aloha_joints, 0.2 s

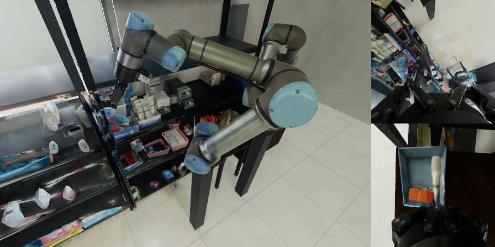R joints 28 -54 91 -126 -90 26, 432 -791 11, 0 1 -100, 100 5 0, 8. L joints 130 -126 113 -103 -83 -16, 155 621 409, 24 38 -89, -85 53 0, 88. Camera -482 711 785, 65 -42 -64, -54 -84 1
[2.268, -2.193, 1.969, -1.805, -1.447, -0.272, 1.00, 0.492, -0.937, 1.580, -2.206, -1.576, 0.461, 0.09]

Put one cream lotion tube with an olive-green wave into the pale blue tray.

[2.268, -2.193, 1.969, -1.805, -1.447, -0.272, 1.00, 0.494, -0.906, 1.569, -2.228, -1.576, 0.463, 0.00]
